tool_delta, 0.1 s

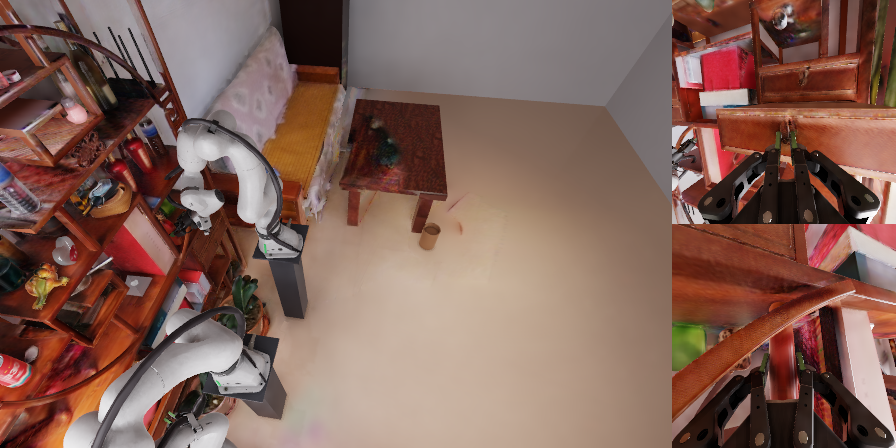R -805 1268 985, -80 58 -15, 17 -1 -98, 46. L -644 1450 210, -87 24 43, -44 -1 -90, 17. Camera 1499, 0 78 63, 100 0 0

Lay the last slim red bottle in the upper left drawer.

R500500500499500500459 L505492481501500500483
